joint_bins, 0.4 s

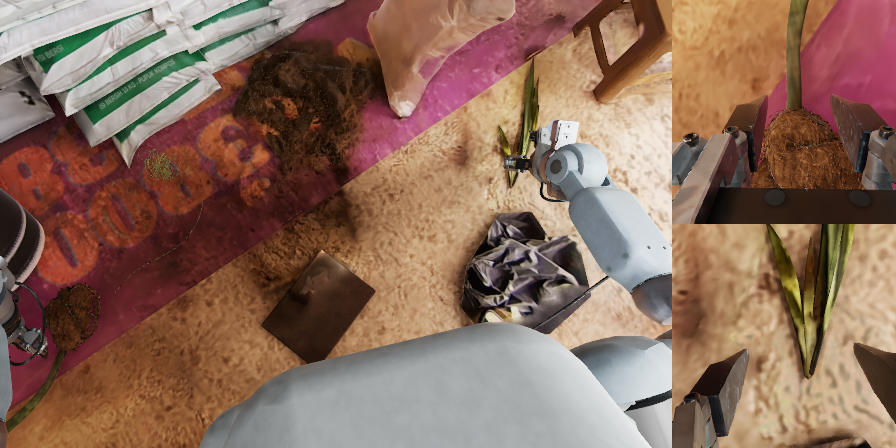R joints -62 42 14 75 72 -41 21, 444 -513 95, 38 -11 -92, -33 -95 -2, 70. L joints 57 -36 -20 -65 -134 -47 -88, 258 629 143, -32 18 -93, 52 85 -1, 42. Camera 110 21 1199, 25 -6 -97, -23 -97 0

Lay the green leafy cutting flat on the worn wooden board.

144 122 106 115 149 133 136 177 128 128 128 128 128 128 128 106
